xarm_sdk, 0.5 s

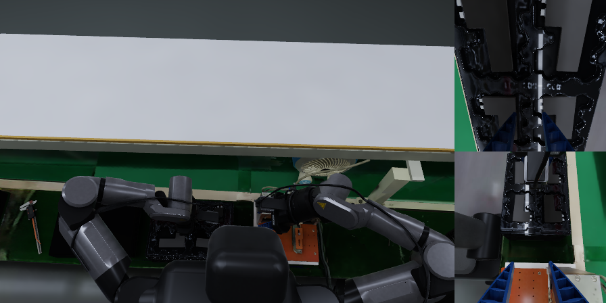R 251 -101 345, -6 58 -81, 100 4 -4, 39. L 256 155 205, -1 0 -100, -100 0 1, 28. Camera 8 10 1363, 42 1 -91, 5 -100 1
right.set_servo_cartesian([250.7, -100.6, 344.6, -177.1, -35.8, 90.9])
right.set_gripper_position(331)
left.set_servo_cartesian([255.6, 154.5, 205.5, 179.7, -0.2, -89.8])
left.set_gripper_position(239)

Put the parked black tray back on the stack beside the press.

right.set_servo_cartesian([250.5, -100.4, 344.6, -177.2, -35.8, 90.8])
right.set_gripper_position(329)
left.set_servo_cartesian([255.8, 178.9, 242.0, 180.1, -0.3, -89.6])
left.set_gripper_position(244)
